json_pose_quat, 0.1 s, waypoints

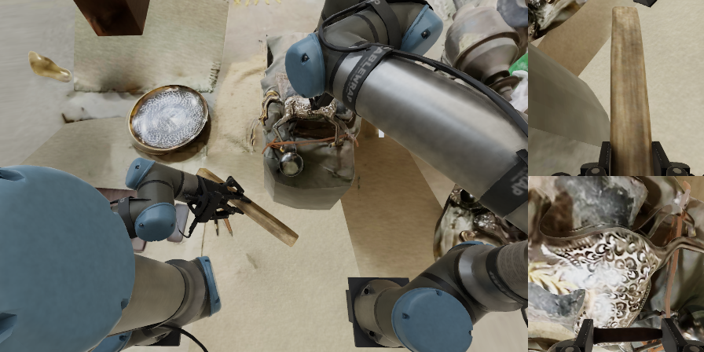R 505 -113 395, -2 7 -100, -98 -22 0, 59. L 279 72 181, -7 -72 -69, -71 52 -48, 35. Camera 70 4 923, 38 1 -93, 0 -100 -1
{"right": {"position": [0.505, -0.113, 0.395], "rotation": [0.021, -0.781, 0.623, 0.029], "gripper": 0.059}, "left": {"position": [0.279, 0.072, 0.181], "rotation": [0.181, 0.341, -0.853, 0.352], "gripper": 0.035}}

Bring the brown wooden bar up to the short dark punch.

{"right": {"position": [0.505, -0.113, 0.394], "rotation": [0.021, -0.783, 0.621, 0.028], "gripper": 0.020}, "left": {"position": [0.284, 0.048, 0.145], "rotation": [0.180, 0.267, -0.861, 0.394], "gripper": 0.000}}
